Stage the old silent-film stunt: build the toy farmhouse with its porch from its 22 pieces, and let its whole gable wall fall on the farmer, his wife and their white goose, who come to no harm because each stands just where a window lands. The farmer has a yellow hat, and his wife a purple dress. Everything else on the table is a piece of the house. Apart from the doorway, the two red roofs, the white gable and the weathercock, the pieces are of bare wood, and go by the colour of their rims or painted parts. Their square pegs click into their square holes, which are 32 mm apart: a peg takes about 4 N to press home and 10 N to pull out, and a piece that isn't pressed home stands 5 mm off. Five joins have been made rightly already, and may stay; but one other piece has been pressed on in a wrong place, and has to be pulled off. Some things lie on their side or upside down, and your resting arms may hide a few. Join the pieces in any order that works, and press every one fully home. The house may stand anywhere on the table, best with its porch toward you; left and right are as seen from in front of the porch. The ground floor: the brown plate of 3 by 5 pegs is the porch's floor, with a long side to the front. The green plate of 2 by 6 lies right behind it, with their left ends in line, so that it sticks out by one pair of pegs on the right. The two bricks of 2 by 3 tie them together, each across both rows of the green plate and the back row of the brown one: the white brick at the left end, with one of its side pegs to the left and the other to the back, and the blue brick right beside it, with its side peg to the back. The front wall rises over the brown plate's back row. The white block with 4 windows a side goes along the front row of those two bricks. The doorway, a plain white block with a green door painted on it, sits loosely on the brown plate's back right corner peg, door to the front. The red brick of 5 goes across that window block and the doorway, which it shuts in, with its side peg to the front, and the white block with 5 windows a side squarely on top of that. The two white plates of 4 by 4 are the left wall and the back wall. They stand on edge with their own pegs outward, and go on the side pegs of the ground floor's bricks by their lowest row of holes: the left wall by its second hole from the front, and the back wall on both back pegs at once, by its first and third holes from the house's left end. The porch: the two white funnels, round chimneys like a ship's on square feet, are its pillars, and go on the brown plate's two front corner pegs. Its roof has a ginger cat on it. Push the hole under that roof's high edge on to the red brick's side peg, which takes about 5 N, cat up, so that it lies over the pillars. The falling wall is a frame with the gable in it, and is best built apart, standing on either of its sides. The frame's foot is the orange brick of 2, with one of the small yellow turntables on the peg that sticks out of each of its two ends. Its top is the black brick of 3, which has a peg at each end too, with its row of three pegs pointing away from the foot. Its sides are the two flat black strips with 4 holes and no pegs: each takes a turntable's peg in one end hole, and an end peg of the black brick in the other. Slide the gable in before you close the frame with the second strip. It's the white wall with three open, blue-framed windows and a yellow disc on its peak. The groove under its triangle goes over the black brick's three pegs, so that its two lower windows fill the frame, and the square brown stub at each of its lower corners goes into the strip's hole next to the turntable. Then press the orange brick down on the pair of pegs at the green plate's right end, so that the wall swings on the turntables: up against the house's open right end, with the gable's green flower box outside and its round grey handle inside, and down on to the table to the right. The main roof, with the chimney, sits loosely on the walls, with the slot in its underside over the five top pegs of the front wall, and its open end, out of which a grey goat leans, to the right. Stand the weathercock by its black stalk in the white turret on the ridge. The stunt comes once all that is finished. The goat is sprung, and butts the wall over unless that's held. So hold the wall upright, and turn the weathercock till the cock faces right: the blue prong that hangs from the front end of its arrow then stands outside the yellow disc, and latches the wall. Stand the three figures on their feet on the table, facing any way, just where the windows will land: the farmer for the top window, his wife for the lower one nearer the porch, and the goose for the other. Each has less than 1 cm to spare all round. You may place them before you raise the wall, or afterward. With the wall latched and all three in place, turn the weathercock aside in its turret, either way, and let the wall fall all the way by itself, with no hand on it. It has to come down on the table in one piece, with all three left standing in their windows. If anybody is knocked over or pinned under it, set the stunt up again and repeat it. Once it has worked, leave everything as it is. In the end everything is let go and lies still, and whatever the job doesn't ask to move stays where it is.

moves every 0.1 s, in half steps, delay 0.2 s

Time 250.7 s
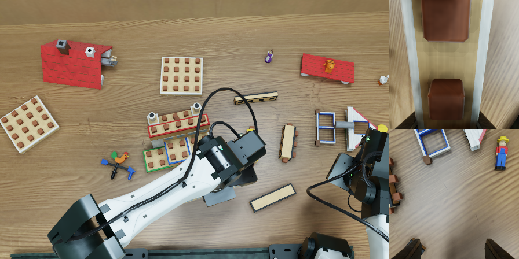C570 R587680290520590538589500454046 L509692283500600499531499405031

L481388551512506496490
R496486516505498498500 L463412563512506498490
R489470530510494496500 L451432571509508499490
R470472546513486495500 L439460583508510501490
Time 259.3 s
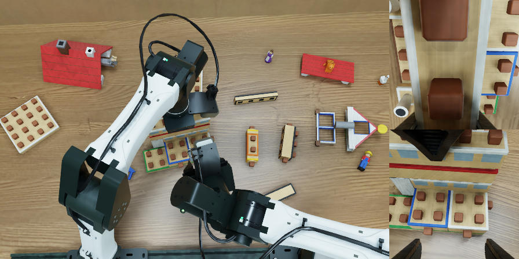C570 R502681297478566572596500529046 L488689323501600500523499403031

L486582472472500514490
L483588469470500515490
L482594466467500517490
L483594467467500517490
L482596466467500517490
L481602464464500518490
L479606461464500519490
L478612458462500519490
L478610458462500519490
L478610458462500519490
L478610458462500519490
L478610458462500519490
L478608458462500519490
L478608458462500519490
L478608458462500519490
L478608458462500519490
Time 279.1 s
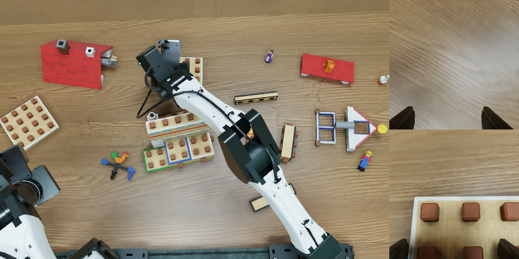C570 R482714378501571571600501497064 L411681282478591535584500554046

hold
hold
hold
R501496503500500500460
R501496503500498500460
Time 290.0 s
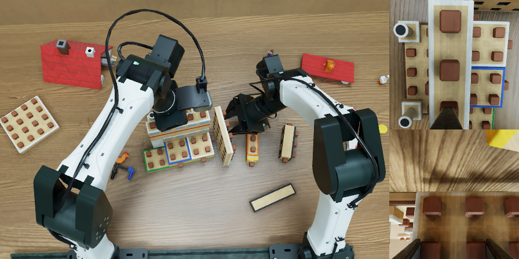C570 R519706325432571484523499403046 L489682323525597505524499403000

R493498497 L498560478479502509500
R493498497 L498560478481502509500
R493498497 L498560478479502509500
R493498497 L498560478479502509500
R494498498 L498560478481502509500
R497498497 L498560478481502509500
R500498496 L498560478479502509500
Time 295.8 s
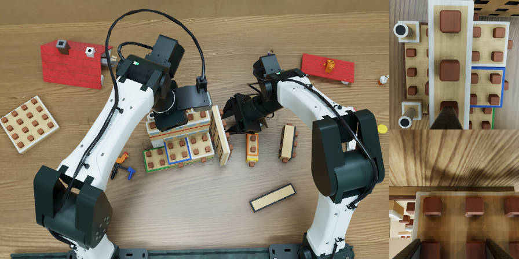C570 R517706325431571484522500403046 L489682323525597505524499403000

R500500496 L498560478479502509500
R500500496 L498560478479502509500
R500502496 L498560478481502509500
R500502496 L498560478481502509500
R500502496 L498560478481502509500
R500500496 L498560478479502509500
R500502496 L498560478479502509500
R500500496 L498560478481502509500
R500500496 L498560478481502509500
R500500496 L498560478479502509500
R500502496 L498560478479502509500
R499502491 L498560478481502509500
R501502487 L498560478481502509500
R501502487 L498560478479502509500
R501498492 L498560478479502509500
R501498498 L498560478481502509500
R500498500 L498560478481502509500
L498560478479502509500
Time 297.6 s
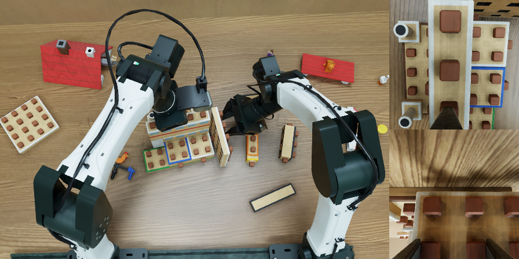C570 R517706325431571484523500403046 L489682323525597505524499403000

L498560478479502509500
L498560478481502509500
L498560478481502509500
L498560478479502509500
L498560478479502509500
L498560478481502509500
L498560478481502509500
L498560478479502509500
L498560478479502509500
L498560478481502509500
R499498502 L498560478481502509500
R497498501 L498560478479502509500
R494498500 L498560478479502509500
R493498501 L498560478479502509500
R491500501 L498560478481502509500
R492502499 L498560478481502509500
R494502500 L498560478479502509500
R496502500 L498560478479502509500
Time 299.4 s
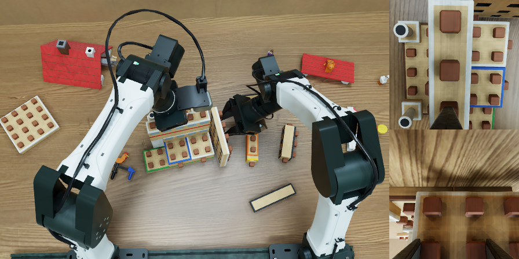C570 R517706325432571484523500403046 L489682323525597505524499403000

R496502500 L498560478481502509500
R496502500 L498560478481502509500
R496502500 L498560478479502509500
R496502500 L498560478479502509500
R496502498 L498560478481502509500
L498560478481502509500
L498560478479502509500
L498560478479502509500
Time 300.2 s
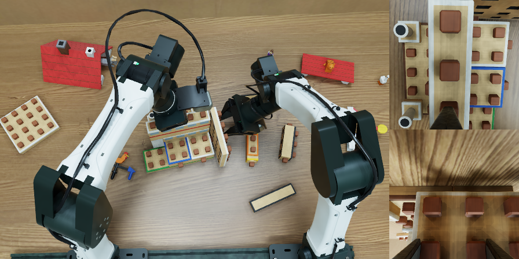C570 R516706325432571484523499403046 L489682323525597505524499403000

R483494493498498506490 L498560478481502509500
R470488488496496509490 L498560478481502509500
R467486486495496511490 L498560478479502509500
R459480483495496517490 L498560478479502509500
R453474478493492523490 L498560478481502509500
R448466474491492527490 L498560478481502509500
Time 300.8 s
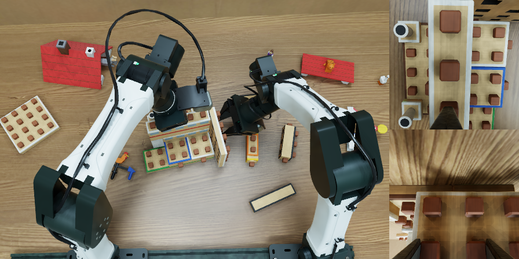C570 R515706324432571484523499403046 L489682323525597505524499403000

R439460470491490533490 L498560478479502509500
R441460471491490533490 L498560478479502509500
R441460469489490532490 L498560478481502509500
R441460469491490531490 L498560478479502509500
R441460471491490531490 L498560478479502509500
R441460471491490531490 L498560478481502509500
R441460471491490533490 L498560478481502509500
R441460469491490533490 L498560478479502509500
R441460469489490530490 L498560478479502509500
R452468475492492525490 L498560478481502509500
R463476480493494521490 L498560478481502509500
R469480485495494517490 L498560478479502509500
R471482486496496516490 L498560478479502509500
R477486488496496514490 L498560478479502509500
R480488490496496509490 L498560478481502509500
R486492492497498507490 L498560478481502509500
R489494495498498506490 L498560478479502509500
R494498498499498502490 L498560478479502509500
R496500498 L498560478481502509500
R496498498499500502516 L498560478481502509500
R496498498499500502516 L498560478479502509500
R496500498499500502514 L498560478479502509500
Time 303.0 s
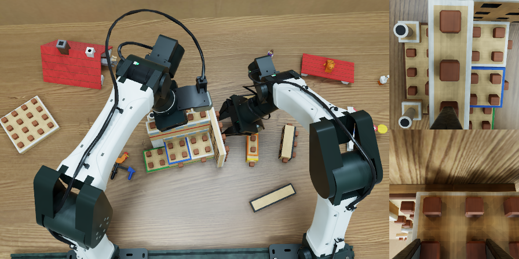C570 R515706324432571483523499403046 L489682323525597505524499403000

R495500496 L498560478481502509500
R495500496 L498560478481502509500
R497500497 L498560478479502509500
R497500497 L498560478479502509500
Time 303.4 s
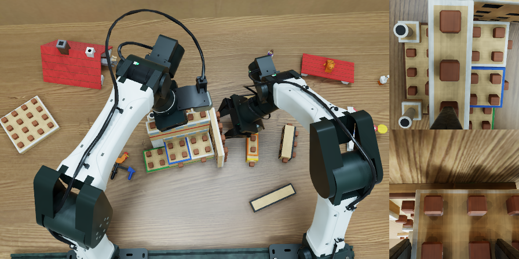C570 R515706325432571484522499402060 L489682323525597505524499403000

R497502497 L498560478479502509500
R497502497 L498560478481502509500
R497502497 L498560478481502509500
R497502497 L498560478479502509500
R497502497 L498560478479502509500
R497502497 L498560478481502509500
R497502497 L498560478481502509500
R505472513510498502500 L498560478479502509500
R514442528518498503500 L498560478479502509500
R525432528519498501500 L498560478481502509500
R537436526520498500500 L498560478481502509500
R551460519516500494492 L498560478479502509500
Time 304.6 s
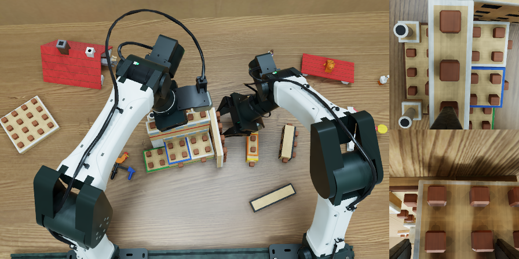C570 R514702325431570484522500403061 L489682323525597505524499403000

R558482516514500486492 L498560478479502509500
R550516504511500479481 L498560478481502509500
R542540492510500472484 L498560478481502509500
R538560486508500464474 L498560478479502509500
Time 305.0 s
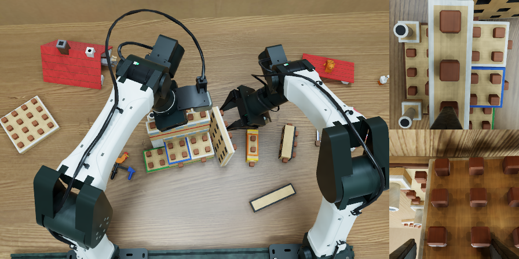C570 R518696327430570486522502402049 L489682323525597505524499403000

R540576482506502459481 L498560478479502509500
R534580480504502458481 L498560478481502509500
R528572479504502460489 L498560478481502509500
R522556483504504465488 L498560478479502509500
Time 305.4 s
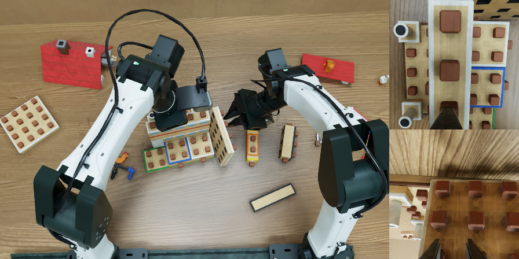C570 R520701326436576489523505403016 L489682323525597505524499403000

R519546486504504469494 L498560478479502509500
R518534488504504476500 L498560478481502509500
R517526490502504479500 L498560478481502509500
R522526490500504480500 L498560478479502509500
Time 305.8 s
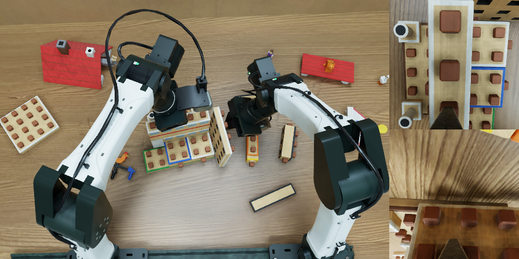C570 R518707324443582490523505403000 L489682323525597505524499403000

R526530489499502482500 L498560478479502509500
R527534487497502481500 L498560478481502509500
R528540486496500483500 L498560478481502509500
R528546486494500482500 L498560478479502509500
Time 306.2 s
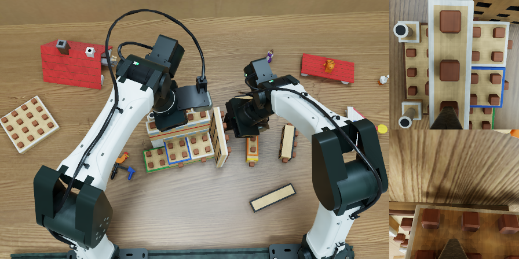C570 R518708324444583491522504403000 L489682323525597505524499403000

R528546484492500482500 L498560478479502509500
R528546484492500482500 L498560478481502509500
R528546484494500482500 L498560478481502509500
R528546486494500482500 L498560478479502509500
R528546484492500482500 L498560478479502509500
R528546484492500482500 L498560478481502509500
R528546484494500482500 L498560478481502509500
R528546484494500482500 L498560478479502509500
R528546484492500482500 L498560478479502509500
R528544484492500482500 L498560478481502509500
R528544484492500482500 L498560478481502509500
R528544484492500482500 L498560478479502509500
R528544484492500482500 L498560478479502509500
R528544484492500482500 L498560478481502509500
R528544484492500482500 L498560478481502509500
R528544486494500482500 L498560478479502509500
R525540487494500484500 L498560478479502509500
R524538484493500486500 L498560478481502509500
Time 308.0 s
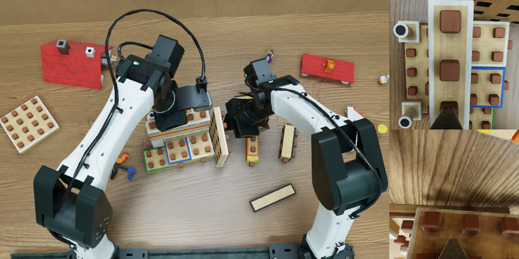C570 R518709324445583491522504403000 L489682323525597505524499403000

R522536483493500486500 L498560478481502509500
R516536483495500487500 L498560478479502509500
R512536481495500487500 L498560478479502509500
R507536479493500486500 L498560478481502509500
R501534477493500486500 L498560478481502509500
R492528473490496492500 L498560478479502509500
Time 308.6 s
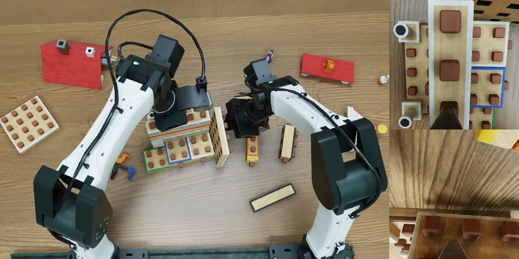C570 R518709324446584492522504402000 L489682323525597505524499403000

R484518472492496499500 L498560478479502509500
R478506476493494506500 L498560478481502509500
R469500472491492511500 L498560478481502509500
R461498469490490513500 L498560478479502509500
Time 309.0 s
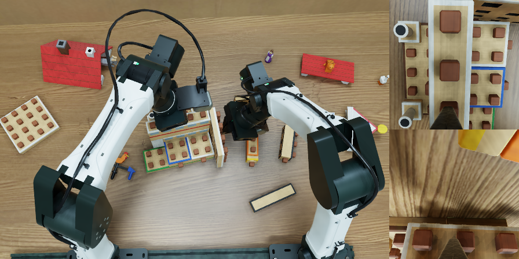C570 R518711323449585490522502402000 L489682323525597505524499403000

R456494464489490517500 L498560478479502509500
R453492463490488520500 L498560478479502509500
R453492463490488520500 L498560478481502509500
R449490461489488521500 L498560478481502509500
R443486459488486523500 L498560478479502509500
R439484455487486525500 L498560478479502509500
R437482454487486527500 L498560478481502509500
R437482454487486527500 L498560478481502509500
R437484454487486527500 L498560478479502509500
R437484454487486527500 L498560478479502509500
R437482454487486527500 L498560478481502509500
R437482454487486527500 L498560478481502509500
R437482454487486527500 L498560478479502509500
R437484454487486527500 L498560478479502509500
R437482454487486527500 L498560478479502509500
R451486458486486524500 L498560478481502509500
R467488460486486522500 L498560478481502509500
R482482482492488518500 L498560478479502509500
R499476502499490517500 L498560478479502509500
R521484511501494509500 L498560478481502509500
R542490524506498502500 L498560478481502509500
R537494526509498499500 L498560478479502509500
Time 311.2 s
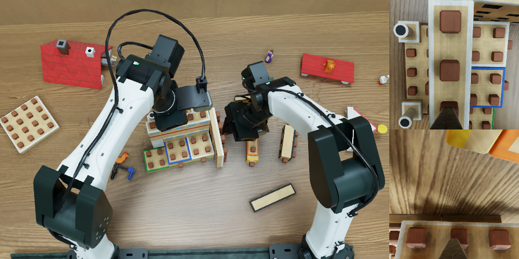C570 R518711322447584487524500403000 L489682323525597505524499403000

R547502533510500496500 L498560478479502509500
R550504532510500491500 L498560478481502509500
R554508531509502489500 L498560478481502509500
R541506526509500489500 L498560478479502509500
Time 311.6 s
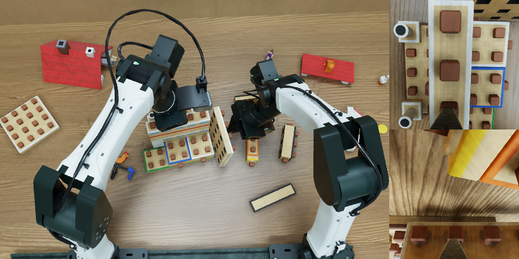C570 R523710323446583487524501403000 L489682323525597505524499403000

R538506524509500489500 L498560478479502509500
R538504524508500490500 L498560478481502509500
R534504523508500490500 L498560478481502509500
R528506516506500492500 L498560478479502509500
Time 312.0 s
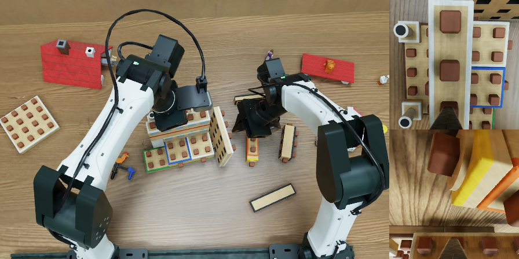C570 R527711324448584488523501403000 L489682323525597505524499403000

R518510510503500493500 L498560478479502509500
R516512504503500493500 L498560478481502509500
R514514497500500494500 L498560478481502509500
R514518493499500493500 L498560478479502509500
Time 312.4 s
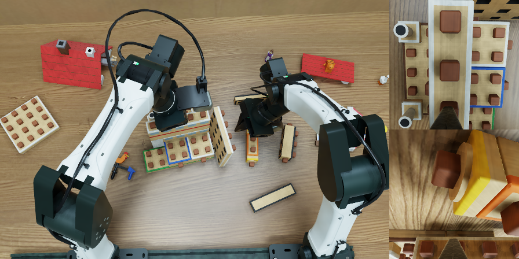C570 R528711325448585489523501403000 L489682323525597505524499403000

R516518494499502493500 L498560478481502509500
R514516497499502493500 L498560478481502509500
R515512500500502494500 L498560478479502509500
R514512502500502494500 L498560478479502509500
R514512502500502494500 L498560478481502509500
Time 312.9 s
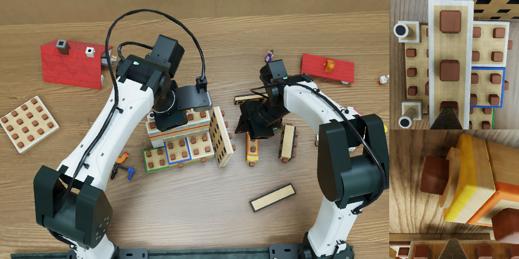C570 R529712324449585488523500403000 L489682323525597505524499403000

R514512502500502494500 L498560478481502509500
R514512502500502494500 L498560478479502509500
R514512502500502494500 L498560478479502509500
R512510503500502494500 L498560478481502509500
R508508501 L498560478481502509500
R506504502 L498560478479502509500
R504502502 L498560478479502509500
R504502502 L498560478481502509500
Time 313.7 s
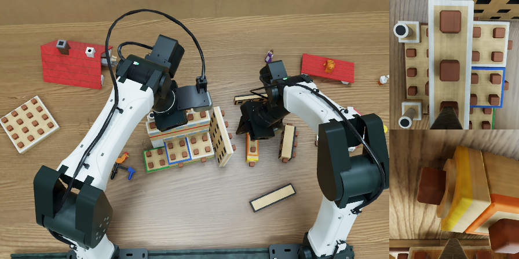C570 R529713324451586488523499403000 L489682323525597505524499403000

L498560478481502509500
L498560478479502509500
L498560478479502509500
L498560478481502509500
R488486502506500500500 L498560478481502509500
R474470504510500502500 L498560478479502509500
R461468499510500502500 L498560478479502509500
R451468497509500504500 L498560478481502509500
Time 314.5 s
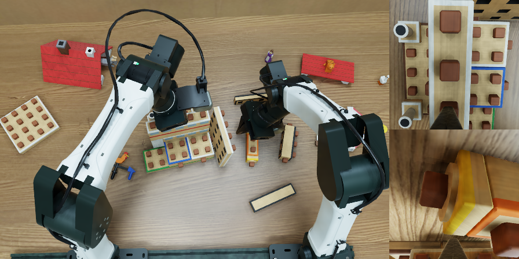C570 R529714324451587489522500402000 L489682323525597505524499403000

R452468495507500503500 L498560478481502509500
R468468498507502503500 L498560478479502509500
R476468501507502503500 L498560478479502509500
R480468502507500503500 L498560478481502509500
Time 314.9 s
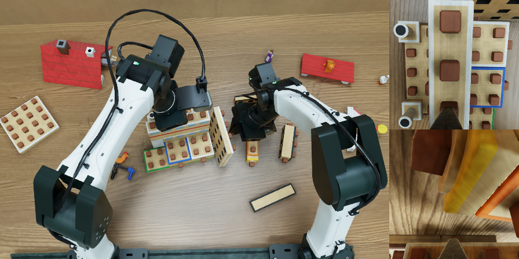C570 R523714323451587489523500403000 L489682323525597505524499403000

R482474501506500502500 L498560478481502509500
R487480501 L498560478479502509500
R490486502504500502500 L498560478479502509500
R494492500 L498560478481502509500
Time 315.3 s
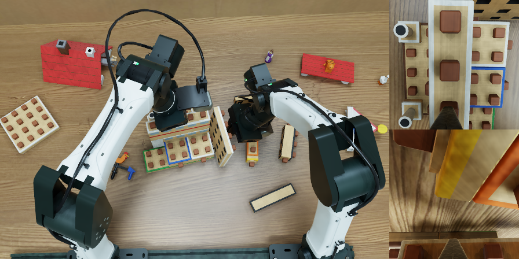C570 R522714322451587488522499402000 L489682323525597505524499403000

R494498498500498500500 L498560478481502509500
R495498496 L498560478479502509500
R494498498 L498560478479502509500
R494498498 L498560478481502509500
R494498498 L498560478481502509500
R494498498 L498560478479502509500
R494496498 L498560478479502509500
R494498498 L498560478481502509500
R496498498 L498560478481502509500
R498498499 L498560478479502509500
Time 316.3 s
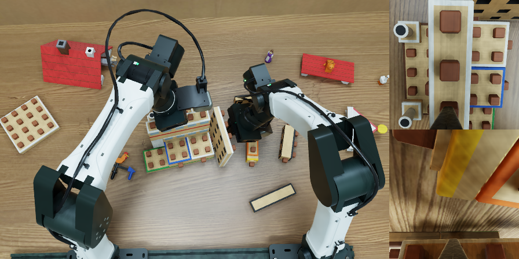C570 R521714322451587489522500402000 L489682323525597505524499403000

R498498499 L498560478479502509500
R496498498 L498560478481502509500
R496498498 L498560478481502509500
L498560478479502509500
L498560478479502509500
L498560478481502509500
R494498500 L498560478481502509500
R490498498 L498560478479502509500
R486498498 L498560478479502509500
R483498499 L498560478481502509500
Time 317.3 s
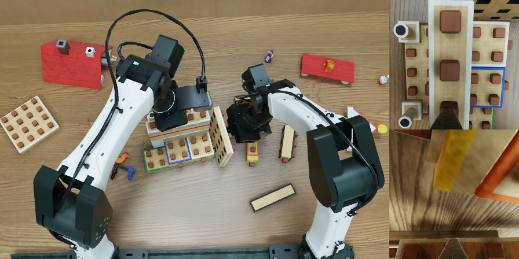C570 R520714321451587488523500403000 L489682323525597505524499403000

R472490495499500508500 L498560478481502509500
R461484490498496514500 L498560478479502509500
R450476484495494522500 L498560478479502509500
R439472479495490528500 L498560478481502509500
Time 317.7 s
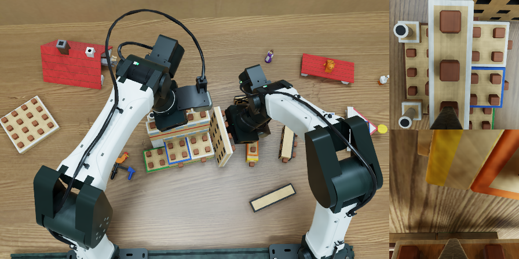C570 R520714321453588488522499402000 L489682323525597505524499403000

R439472479495490528500 L498560478481502509500
R430466475493488532500 L498560478479502509500
R423462472492488536500 L498560478479502509500
R417460470491486537500 L498560478481502509500
R418460468491486537500 L498560478481502509500
R413456466490486539500 L498560478479502509500
R409454464490484544500 L498560478479502509500
R403450462490484546500 L498560478481502509500
R400448458489482547500 L498560478481502509500
R397446457488482549500 L498560478479502509500
R397446457488482549500 L498560478479502509500
R397446457488482549500 L498560478481502509500
R397446457488482549500 L498560478481502509500
R397446457488482549500 L498560478479502509500
R397446457488482549500 L498560478479502509500
R397446457488482549500 L498560478481502509500
R397446457488482549500 L498560478481502509500
R399446458488482549500 L498560478479502509500
R410450460487482547500 L498560478479502509500
R424452464488482545500 L498560478481502509500
R441456469490484539500 L498560478481502509500
R462462477492488534500 L498560478479502509500
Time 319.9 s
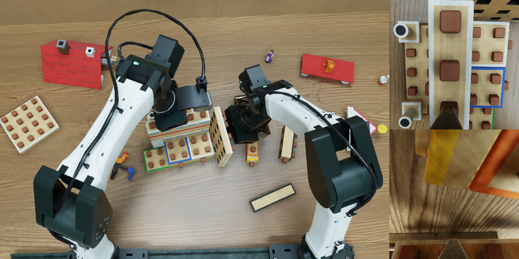C570 R520714321453587488522498402000 L489682323525597505524499403000

R485462505501490524500 L498560478479502509500
R503460525507494520500 L498560478481502509500
R523468538510498513500 L498560478481502509500
R543482542512502503500 L498560478479502509500
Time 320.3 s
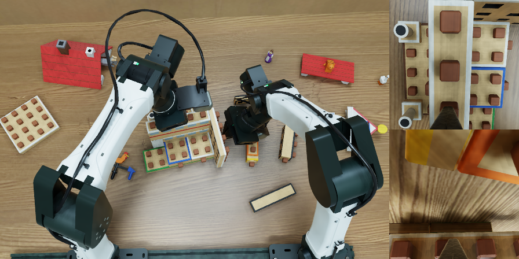C570 R519713319449585485525497403000 L489682323525597505524499403000

R539492531509502499500 L498560478479502509500
R539498527509502495500 L498560478481502509500
R539500527509502493500 L498560478481502509500
R542500529508502492500 L498560478479502509500
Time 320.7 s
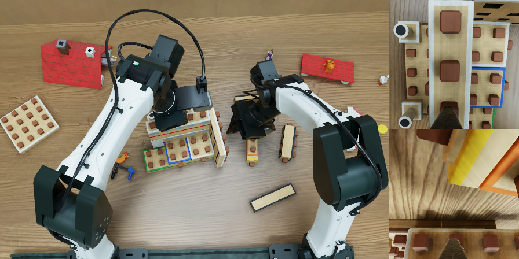C570 R522711323447584487524500403000 L489682323525597505524499403000

R539500527507502494500 L498560478479502509500
R533500525507502494500 L498560478481502509500
R522500516506502496500 L498560478481502509500
R514502508503500497500 L498560478479502509500
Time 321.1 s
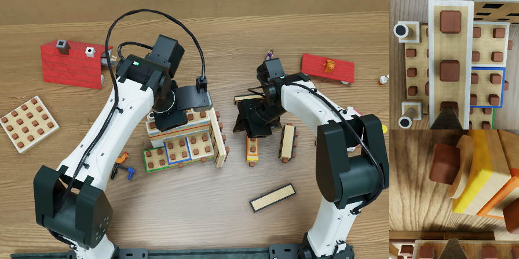C570 R528712325450586489523501403000 L489682323525597505524499403000

R509504499500500500500 L498560478479502509500
R506508496498500499500 L498560478481502509500
R504510491 L498560478481502509500
R505512489 L498560478479502509500
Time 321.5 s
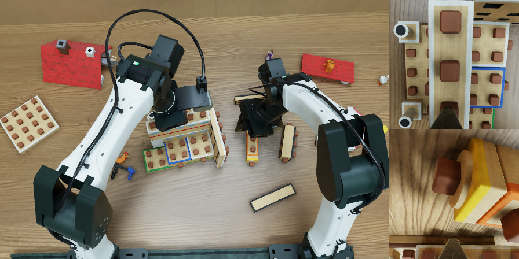C570 R529712325451587489523501403000 L489682323525597505524499403000

R508510492 L498560478479502509500
R504504500 L498560478479502509500
R504502502 L498560478479502509500
R504502502 L498560478481502509500
